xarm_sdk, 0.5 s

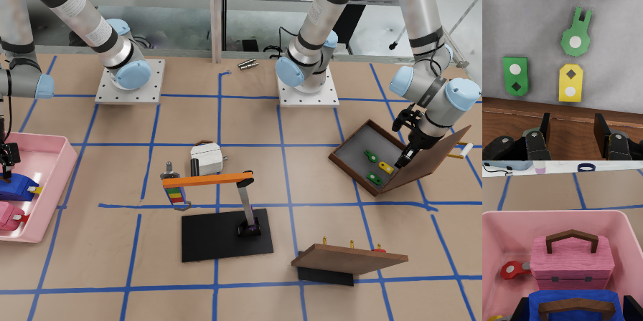R 503 -653 112, 76 -6 -64, -8 -100 -1, 88. L 429 622 83, 6 6 -100, -71 70 0, 46. Camera 866 12 838, -50 7 -86, 3 100 6
right.set_servo_cartesian([503.0, -652.9, 111.6, -179.3, -50.0, -5.3])
right.set_gripper_position(844)
left.set_servo_cartesian([429.4, 621.5, 83.4, 179.9, 4.7, -134.6])
left.set_gripper_position(440)

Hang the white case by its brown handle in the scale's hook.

right.set_servo_cartesian([467.0, -640.4, 242.5, -180.8, -49.1, -1.4])
right.set_gripper_position(850)
left.set_servo_cartesian([429.4, 621.4, 83.5, 179.9, 4.7, -134.6])
left.set_gripper_position(436)
